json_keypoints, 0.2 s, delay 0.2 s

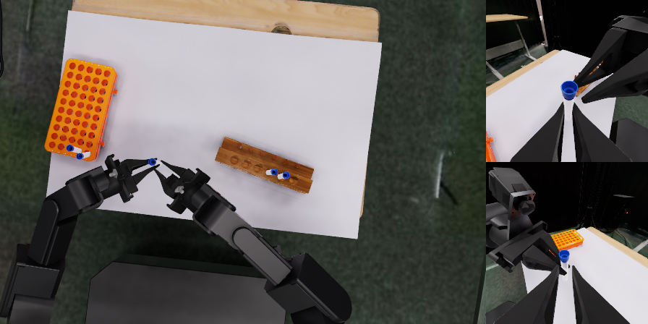R 481 51 213, 50 79 -34, 84 -54 -1, 20. L 488 76 182, 49 -78 -37, -84 -54 2, 11. Camera 469 -128 1507, 4 1 -100, 12 -99 0
{"right": {"points": [420.5, -43.9, 254.0, 463.9, 62.0, 212.9, 497.6, 40.6, 212.6]}, "left": {"points": [429.1, 170.6, 226.8, 475.4, 68.1, 182.1, 501.6, 84.8, 181.6]}}

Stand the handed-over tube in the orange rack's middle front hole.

{"right": {"points": [374.4, -96.0, 227.0, 451.8, -9.8, 187.7, 479.3, -48.7, 185.4]}, "left": {"points": [430.4, 264.0, 233.4, 484.8, 167.3, 186.1, 505.2, 182.2, 185.7]}}
